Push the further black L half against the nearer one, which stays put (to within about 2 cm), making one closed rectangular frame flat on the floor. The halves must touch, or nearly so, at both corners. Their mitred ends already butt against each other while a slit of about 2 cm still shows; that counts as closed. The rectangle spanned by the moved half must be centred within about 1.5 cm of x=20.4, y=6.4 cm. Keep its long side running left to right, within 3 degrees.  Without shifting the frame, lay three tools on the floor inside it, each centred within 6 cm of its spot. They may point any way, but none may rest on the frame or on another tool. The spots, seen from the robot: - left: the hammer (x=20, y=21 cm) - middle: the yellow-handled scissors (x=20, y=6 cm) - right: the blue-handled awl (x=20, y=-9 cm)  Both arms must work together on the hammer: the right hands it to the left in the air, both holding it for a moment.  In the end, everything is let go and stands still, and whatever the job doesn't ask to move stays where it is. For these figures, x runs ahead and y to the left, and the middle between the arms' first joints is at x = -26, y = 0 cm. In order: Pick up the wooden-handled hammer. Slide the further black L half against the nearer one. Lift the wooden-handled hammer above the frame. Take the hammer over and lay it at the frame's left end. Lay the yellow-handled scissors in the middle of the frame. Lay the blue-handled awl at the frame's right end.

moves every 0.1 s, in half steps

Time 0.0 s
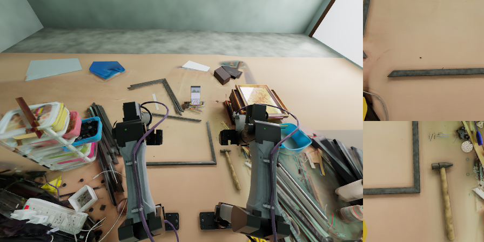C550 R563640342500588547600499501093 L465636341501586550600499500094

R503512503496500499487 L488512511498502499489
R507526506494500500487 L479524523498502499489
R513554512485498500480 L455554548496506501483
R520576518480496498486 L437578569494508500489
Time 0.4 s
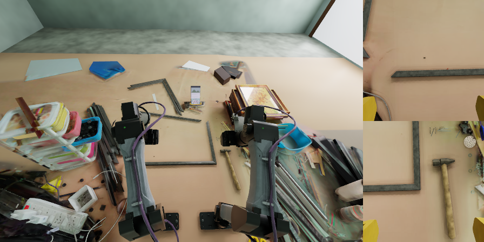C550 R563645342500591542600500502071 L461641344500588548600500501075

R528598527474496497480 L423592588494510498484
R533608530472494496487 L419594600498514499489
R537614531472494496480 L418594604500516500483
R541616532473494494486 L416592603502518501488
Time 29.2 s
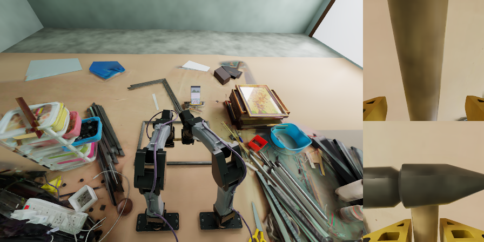C550 R511689371489595528503529404018 L487688370509594532497469595060

R501502496
R501502496 L501502496
L501502496
R501502496
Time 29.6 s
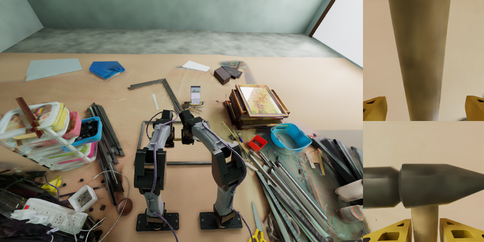C550 R511689371489595528503529404018 L487689370509594531497469595060

R501502498
hold
L501500498498500499460
L501500498498500499460
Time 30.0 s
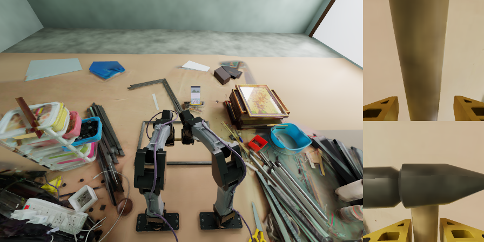C550 R511689372489595528503529404018 L487689370509595531497469595031

L501500498498500499460
L499498502500500500479
L499498502500500500480
L500498500500500500480
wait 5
R500500500500500500538
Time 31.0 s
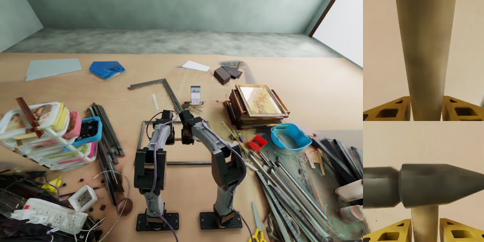C550 R511689372489595528503529404018 L487689370509595531497469595021

R500500500500500500538
R501502498500500500529
R502508494 L501494504
R502508492 L501494504
R502508492 L501494504
R502508492 L501494504
R506488485 L501494504
R508466479 L501494504
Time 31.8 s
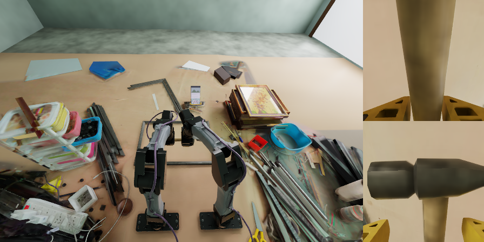C550 R511688372489595529503529404055 L487689369509595530497470595021

R520438468498498499500 L501494504
R529408458 L501494504
R556406449502490499500 L496496507502506501490
R585420443502484499500 L491498510501512502490
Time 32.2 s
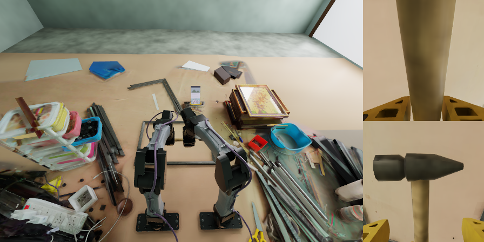C550 R514679367488595528506529405055 L487689369509595530498470595021

R624458429498474493500 L481502515499524504490
R653494415491468489500 L472508519496534507490
R659512408487462486500 L459518519491544510490
R653510409489456488500 L451524517489552509490
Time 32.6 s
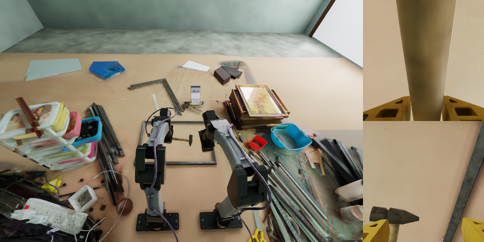C550 R538677356490596525517526405055 L483690374508596528513471595021

R647506409493452490500 L452524513487560509490
R642506405493448490500 L455524510485564508490
R634510395493446490500 L456522508485566508490
R626514386493444490500 L457522504483566510490
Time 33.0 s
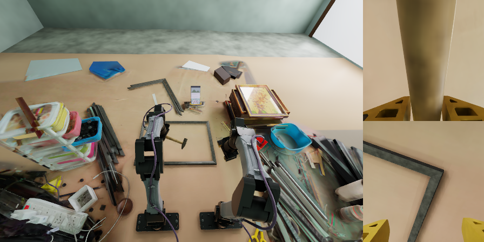C550 R564679343492598520534521408055 L475693379509597522540476589021

R613520374491442489500 L458524501483566510490
R603522365491440489500 L457526498481566509490
R587528356492438491500 L453526497481566509490
R575532349492438491500 L451526496480564511490
